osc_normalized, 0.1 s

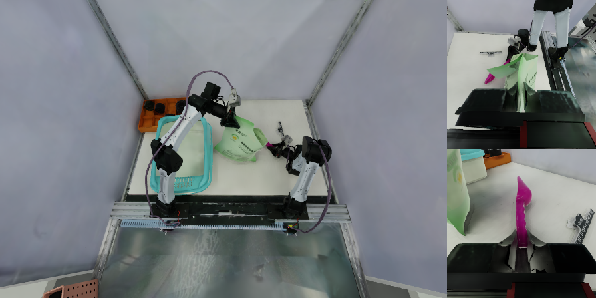R 389 -264 16, 69 72 -8, 72 -69 -1, 21. L 348 -51 293, -15 -91 -39, -99 10 13, 11. Camera -162 -7 970, 49 3 -87, 2 -100 -3

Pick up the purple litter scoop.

[0.000, 0.000, 0.000, 0.000, 0.000, 0.000, 1.00, -0.016, -0.009, 0.028, -0.022, -0.008, -0.009, 0.99]
